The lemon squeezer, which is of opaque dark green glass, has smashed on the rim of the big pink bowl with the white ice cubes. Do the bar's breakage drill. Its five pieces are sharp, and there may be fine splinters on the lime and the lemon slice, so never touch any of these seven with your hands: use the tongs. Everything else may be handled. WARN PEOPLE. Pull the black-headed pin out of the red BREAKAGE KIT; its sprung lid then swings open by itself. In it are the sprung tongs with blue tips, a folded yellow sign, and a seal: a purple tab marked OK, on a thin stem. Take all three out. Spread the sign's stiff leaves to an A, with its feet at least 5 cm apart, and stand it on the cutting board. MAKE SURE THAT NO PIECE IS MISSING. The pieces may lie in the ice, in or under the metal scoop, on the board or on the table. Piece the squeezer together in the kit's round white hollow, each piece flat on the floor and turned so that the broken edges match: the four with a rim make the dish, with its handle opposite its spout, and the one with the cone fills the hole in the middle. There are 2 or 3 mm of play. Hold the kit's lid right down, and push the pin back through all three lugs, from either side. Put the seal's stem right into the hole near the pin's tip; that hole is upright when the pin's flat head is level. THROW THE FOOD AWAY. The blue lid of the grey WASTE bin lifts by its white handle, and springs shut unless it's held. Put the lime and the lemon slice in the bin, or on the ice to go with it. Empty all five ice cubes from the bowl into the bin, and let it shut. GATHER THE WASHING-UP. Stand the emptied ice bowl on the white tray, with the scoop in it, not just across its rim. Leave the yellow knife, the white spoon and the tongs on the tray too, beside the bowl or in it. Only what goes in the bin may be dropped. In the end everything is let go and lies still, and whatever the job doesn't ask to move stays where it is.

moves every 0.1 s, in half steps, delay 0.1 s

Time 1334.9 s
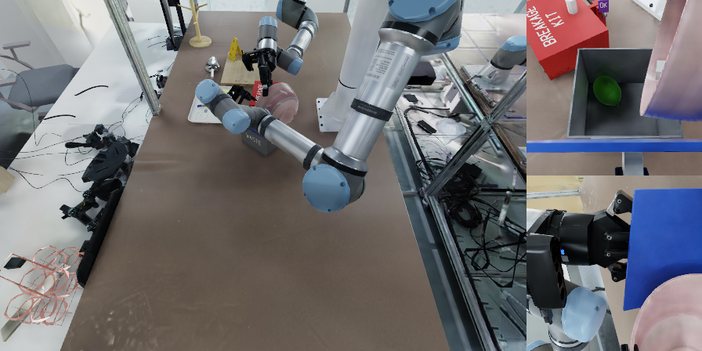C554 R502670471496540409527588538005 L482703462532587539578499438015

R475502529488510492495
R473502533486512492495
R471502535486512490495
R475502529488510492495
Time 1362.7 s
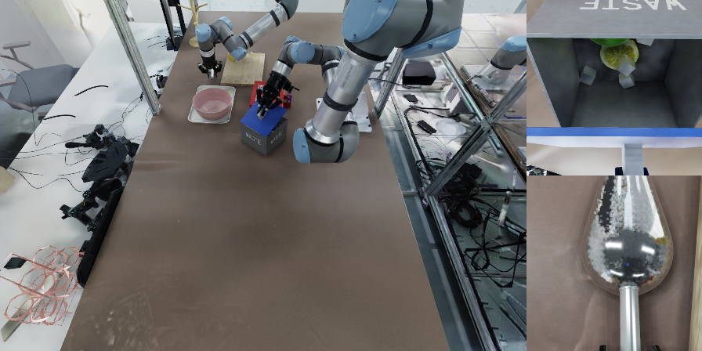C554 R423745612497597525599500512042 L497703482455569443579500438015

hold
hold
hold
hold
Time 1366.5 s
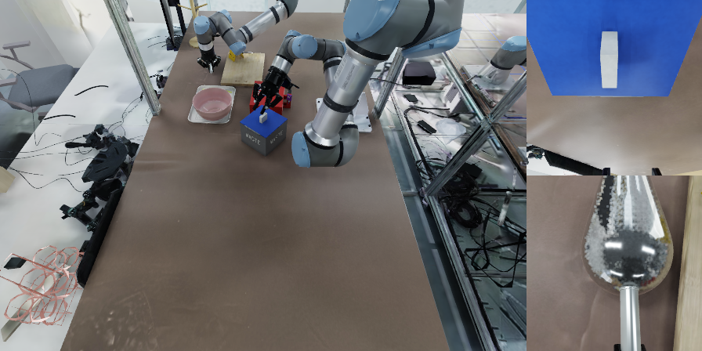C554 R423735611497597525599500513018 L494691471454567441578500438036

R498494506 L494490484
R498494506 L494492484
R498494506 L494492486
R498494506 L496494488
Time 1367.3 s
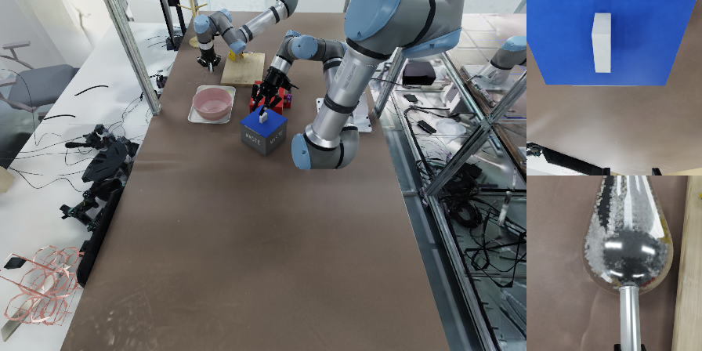C554 R423734611497597525599500513018 L493689468454566441578500438036

R498498506 L496494492
R498498506 L496496492
R498498506 L496496492
R498498506 L496496492
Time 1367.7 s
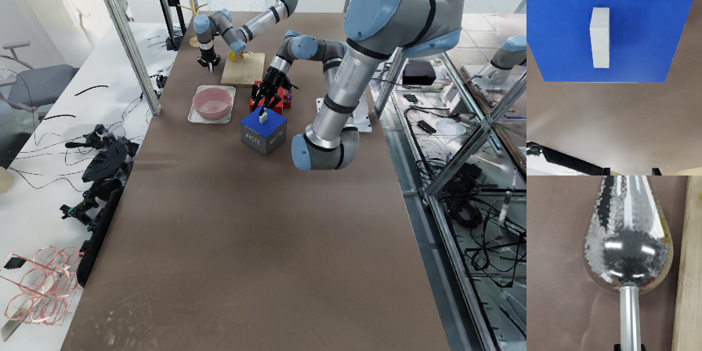C554 R423734611497597525599500513018 L493689467454566441578500438036

R500500504 L496496494
L496496494
L496496494
L496496494
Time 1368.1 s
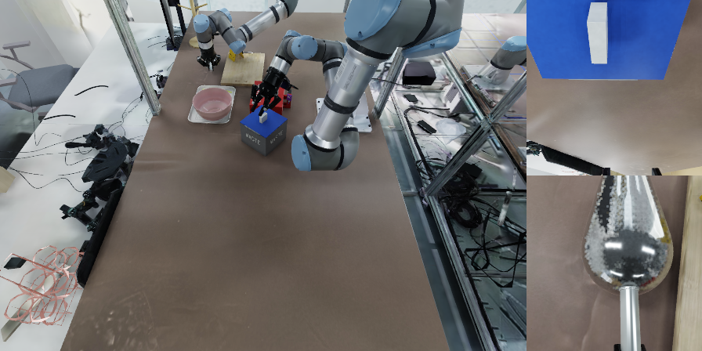C554 R423734612497597525599500512018 L493688466454566441578500438036

L498496496
L498496498
hold
hold
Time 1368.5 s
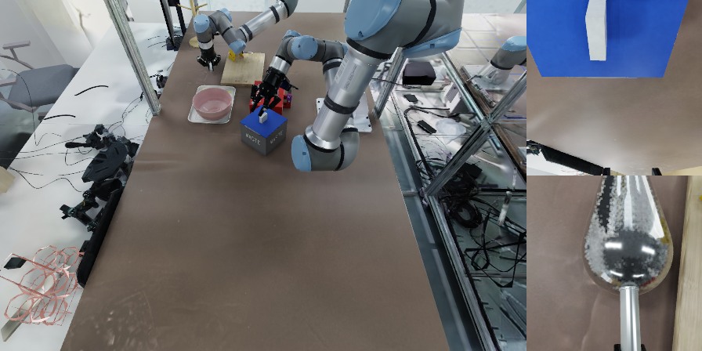C554 R423734612497597525599500512018 L493688465454566441578500438036

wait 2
R505482462496494498490
R524430363484478488490
R556354236467456479490
R552362250469458481490
R546388301476466485490
R576340248465452481490
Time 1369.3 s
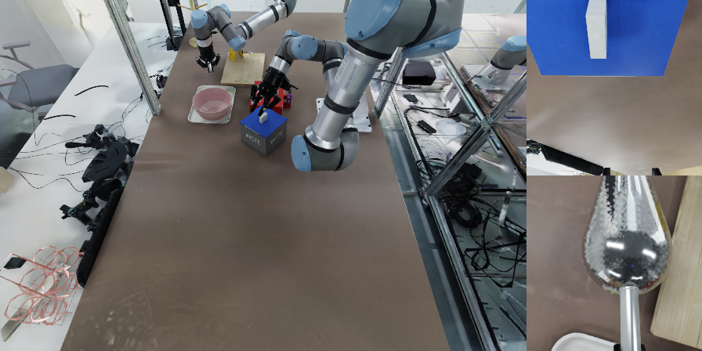C554 R427722590501599516597495525018 L492688465454566441578500438036

R564372304474462485490
R606308233461446479490
R588344289470458485490
R569382344476468489490
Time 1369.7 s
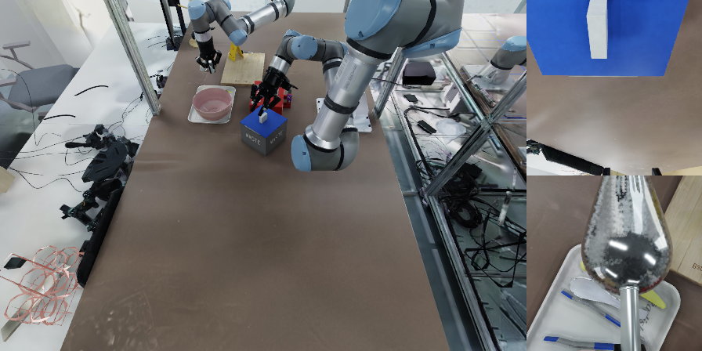C554 R435705564506600504591493542018 L492687465454566441578500438036

R587358327472462487490
R585366345474466489490
R570390374478472491490
R551422410486480494490
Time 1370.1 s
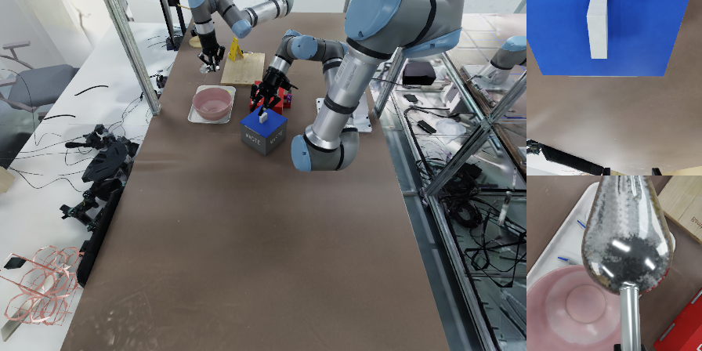C554 R445689544511599494583494555018 L492687465454566441578500438036

R530456449492488496490
R517476471496494498490
R510488484
R506494490
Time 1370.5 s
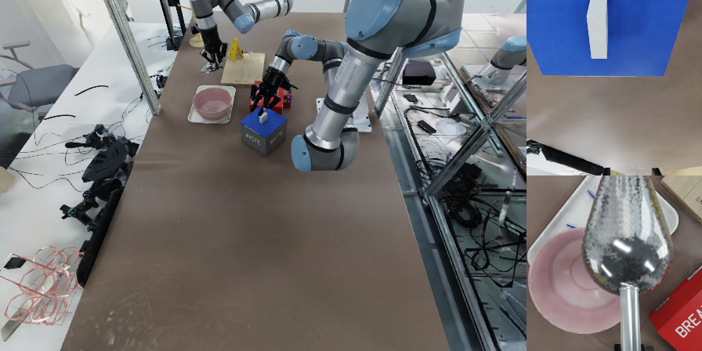C554 R449682536514599491579495561018 L492687465454566441578500438036

R504496492
R504496494
R504496494
R502498494
R502498496
R502498496
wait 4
R503512482498496500490
R510546444492488496490
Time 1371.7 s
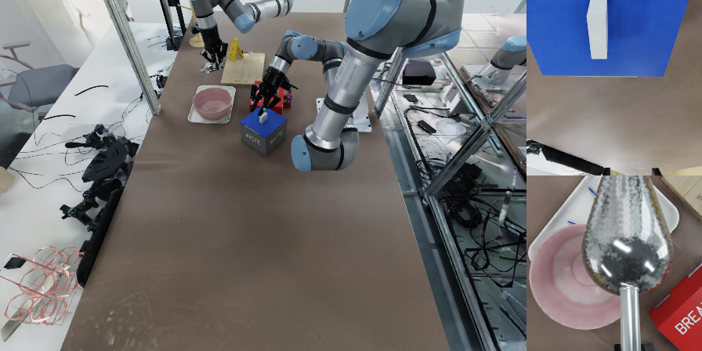C554 R450682535514599490579495561018 L492688465454566441578500438036

R525590395484480494490
R544628355478472491490
R557644340476468489490
R558628360478472491490
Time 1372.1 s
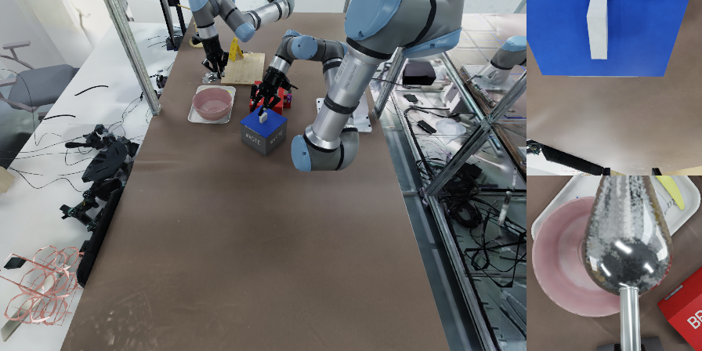C554 R452690525517598486574497567018 L492688465454566441578500438036

R545592403484480492490
R530556441490488496490
R517530469496494498490
R508516486
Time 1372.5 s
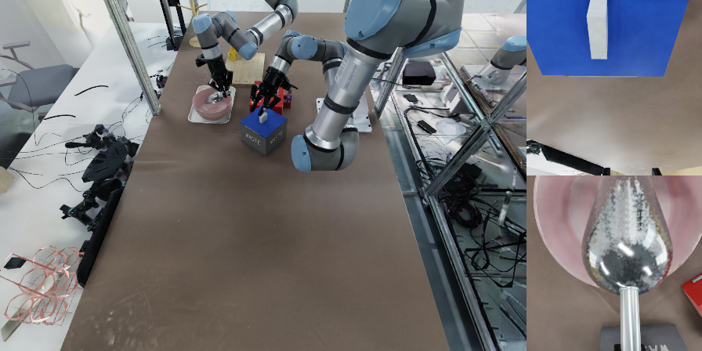C554 R458703511522596481568500574018 L492688465454566441578500438036

R504508494
R500504498
hold
hold
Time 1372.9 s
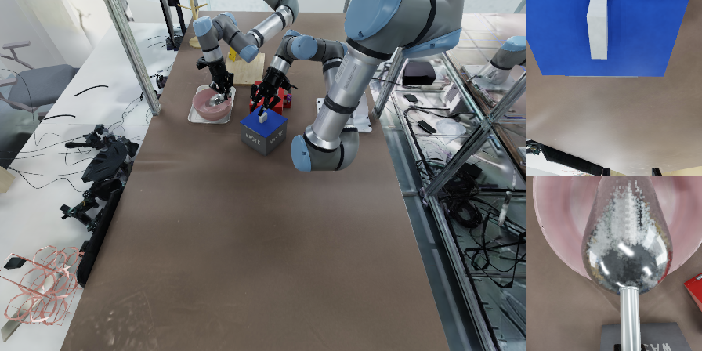C554 R459704510522596481567500574018 L492688465454566441578500438036

hold
R496514504
R492524506
R490530508
R490536510
R490538510
R490536510
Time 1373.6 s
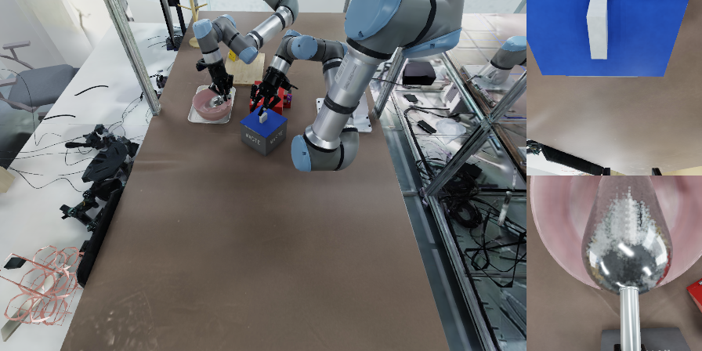C554 R458707510522596481567500574018 L492688465454566441578500438036

R490536510
R492534510
R492530510
R494528508
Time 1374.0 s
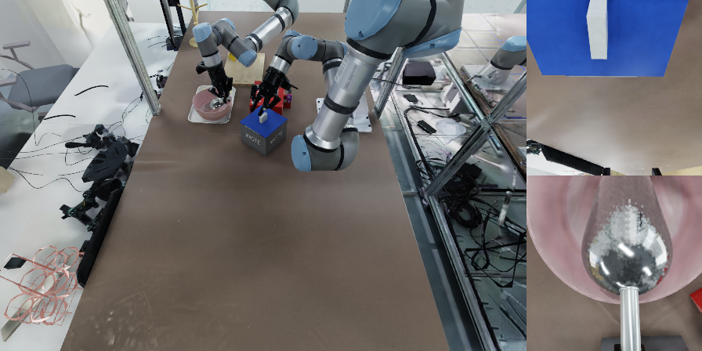C554 R457711511522596481567500574018 L492688465454566441578500438036

R494524508
R496520506
R496518506
R496516504
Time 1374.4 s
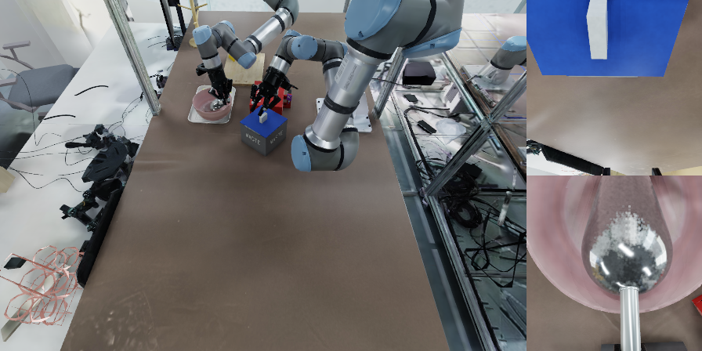C554 R456713512522596481567500574018 L492688465454566441578500438036

R498516504
R498516502
R498514502
R498514502
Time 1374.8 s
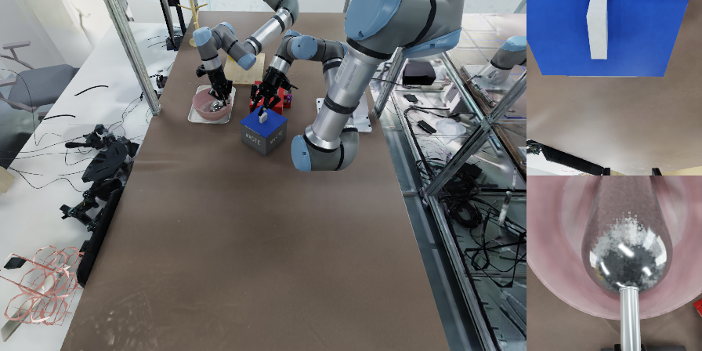C554 R456715512522596481567500574018 L492688465454566441578500438036

R498512502
R498510502
R498510500
R500508500
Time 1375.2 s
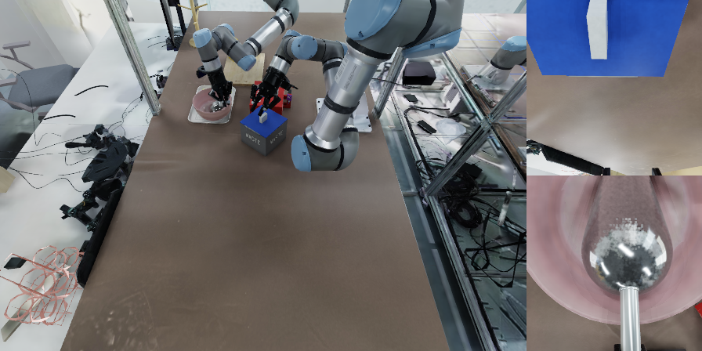C554 R456717513522596481567500574018 L492688465454566441578500438036

R500508500
R500508500
R500508500
R500508500
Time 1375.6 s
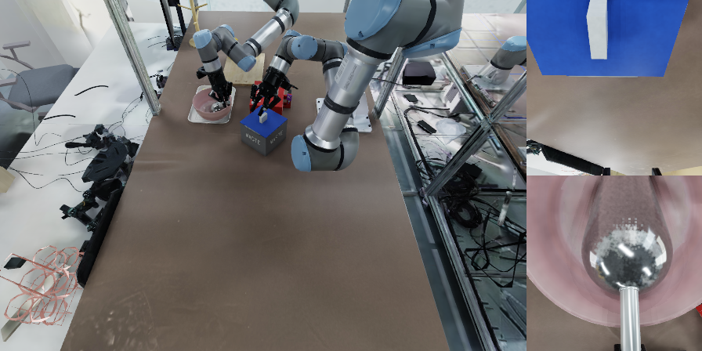C554 R456718513522596481567500574018 L492688465454566441578500438036

R500508500
R500508500
R500508500
R500508502
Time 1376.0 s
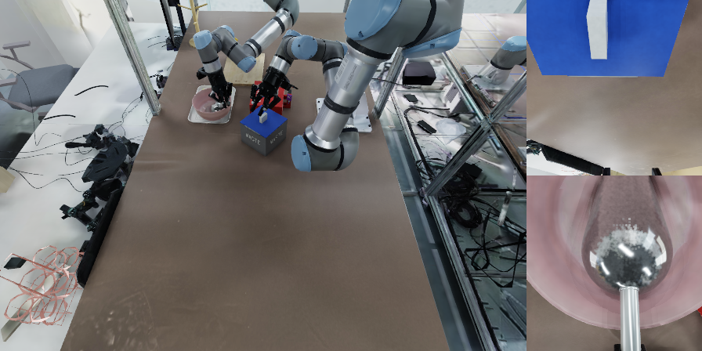C554 R456718512522596481567500574018 L492688465454566441578500438036

R500508502
R500506502
R498504502
R498504502
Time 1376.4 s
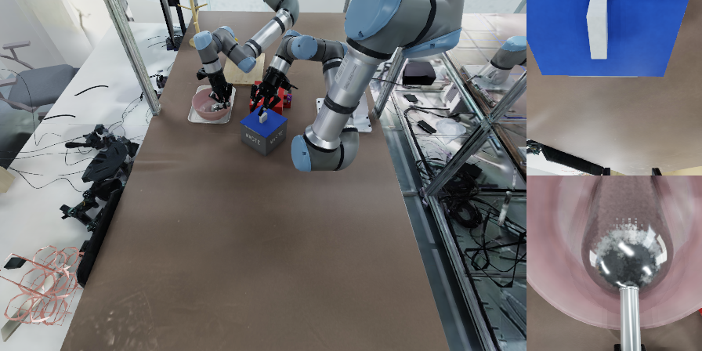C554 R456719512522596481567500574018 L492688465454566441578500438036

hold
R500502502500500500519
R500502502500500500519
R500502502500500500519
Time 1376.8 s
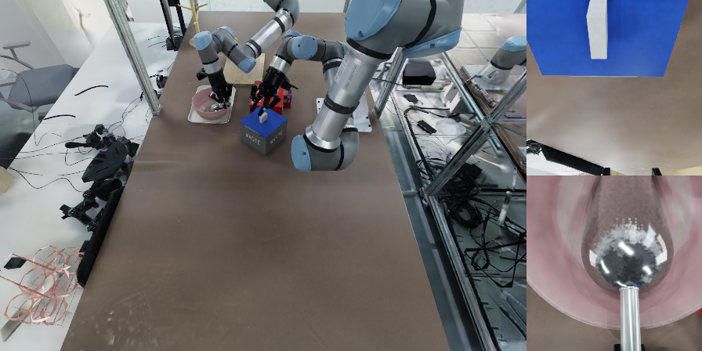C554 R456719512522596481567500574018 L492688465454566441578500438036

R500502502500500500519
R500502502500500500510
hold
hold
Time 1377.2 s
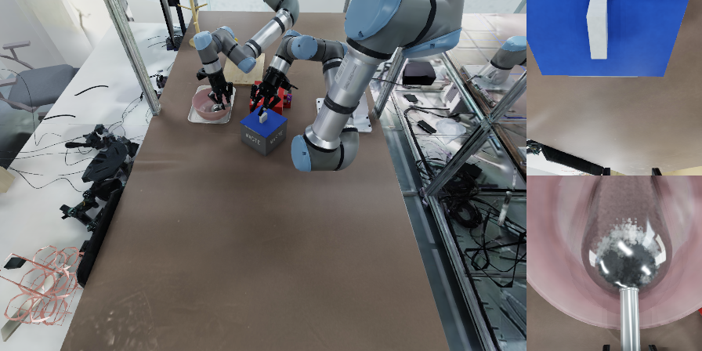C554 R456719512522596481567500574037 L492688465454566441578500438036

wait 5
R498488502
R498476502
R496466502
R494458504
R490452506
R492450506
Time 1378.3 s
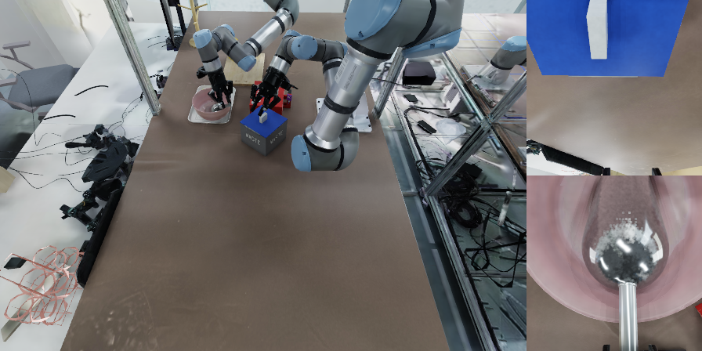C554 R456717512522596481567500575037 L492688465454566441578500438036

R492448506
R492446506
R492446506
R492458506
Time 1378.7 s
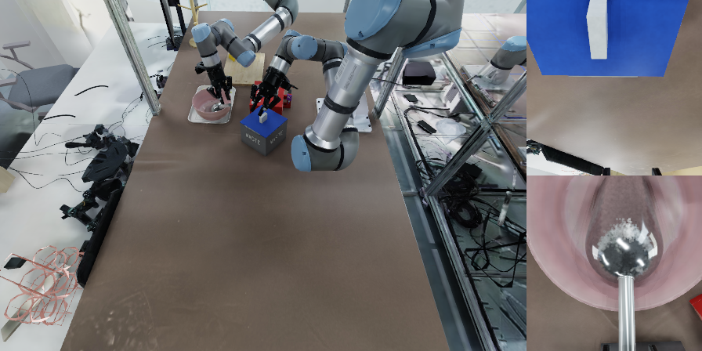C554 R455711513522596481567500575037 L492688465454566441578500438036

R492458506
R492458506
R492454506
R490452506
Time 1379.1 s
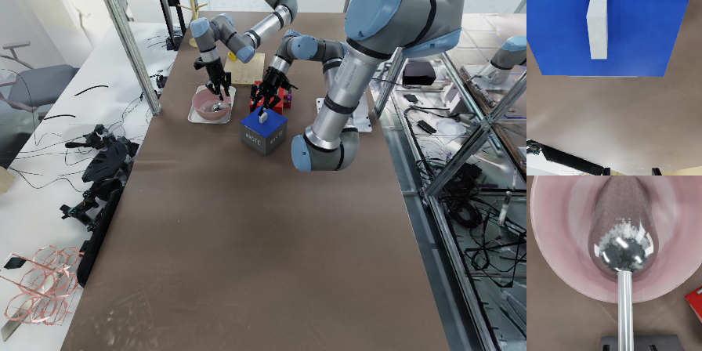C554 R455706513522596481567500575037 L492688465454566441578500438036

R490448506
R492452506
R492450504
R492448502
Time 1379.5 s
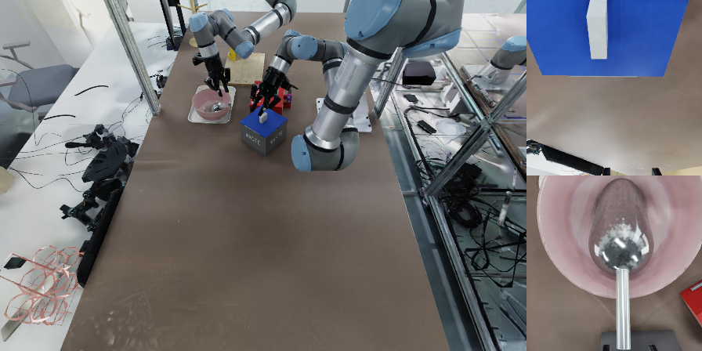C554 R454701514522596481567499574037 L492688465454566441578500438036

R492454500
R494464500
R494474498
R496482498
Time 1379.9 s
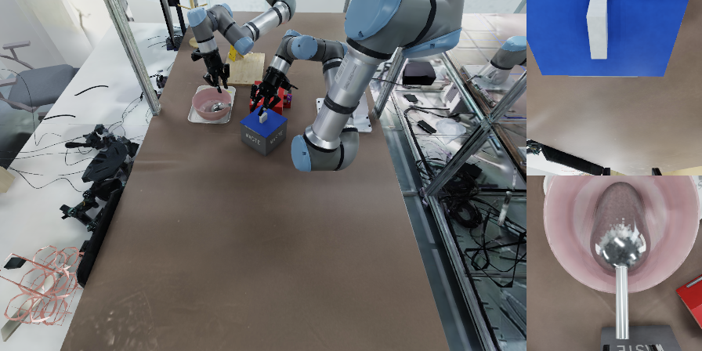C554 R454697515522596481567499574037 L492688465454566441578500438036

R496486498
R496488498
R496490498
R496490498
R496492498
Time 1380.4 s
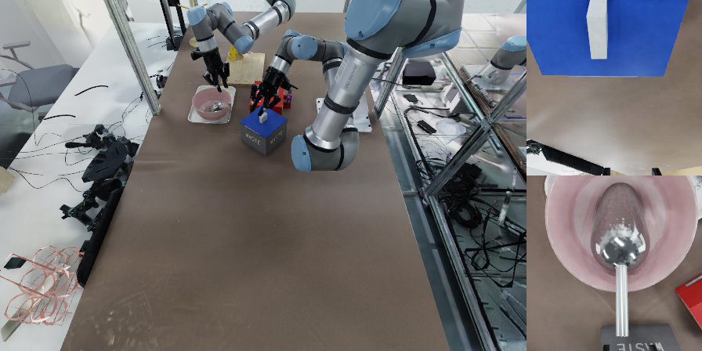C554 R454696515522596481567499574037 L492688465454566441578500438036

R496494498
R498496498
hold
hold
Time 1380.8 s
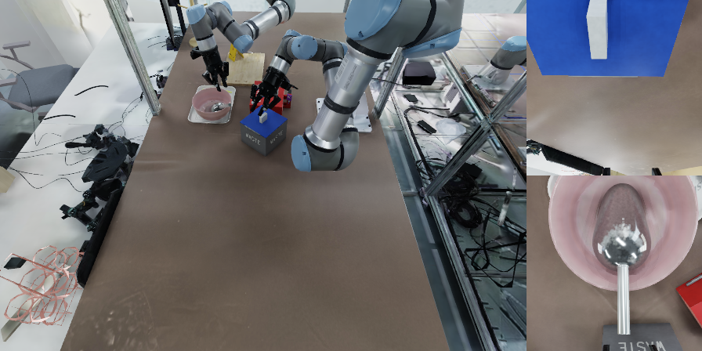C554 R453695514522596481567500574037 L492688465454566441578500438036

hold
hold
hold
hold
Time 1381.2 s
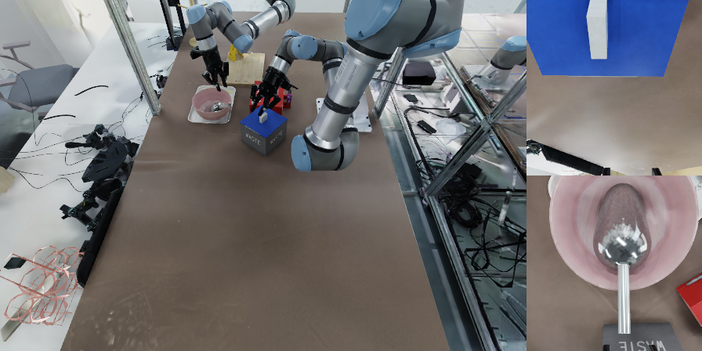C554 R453694514522596480567500574037 L492688465454566441578500438036

hold
hold
hold
hold
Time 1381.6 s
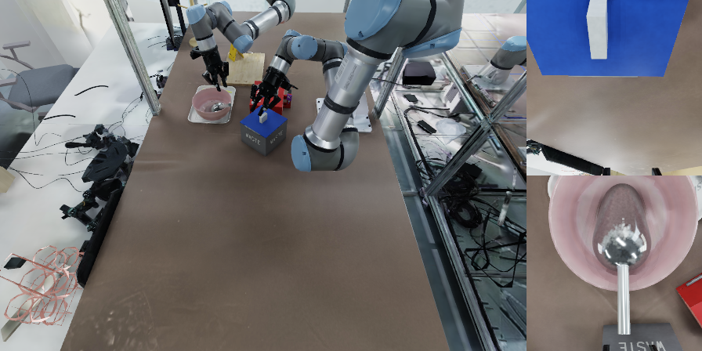C554 R453695514522596481567500574037 L492688465454566441578500438036

hold
hold
hold
hold
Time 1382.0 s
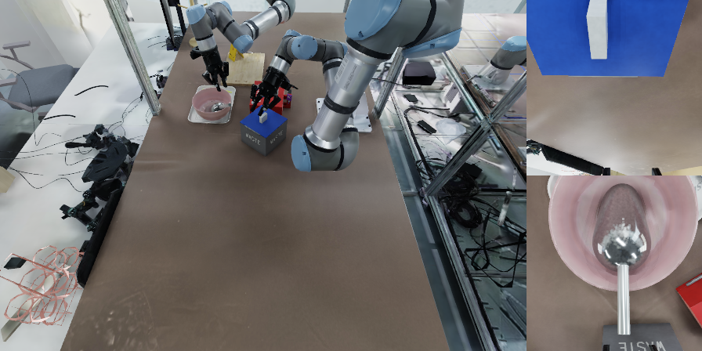C554 R453695514522596481567500574037 L492688465454566441578500438036

done
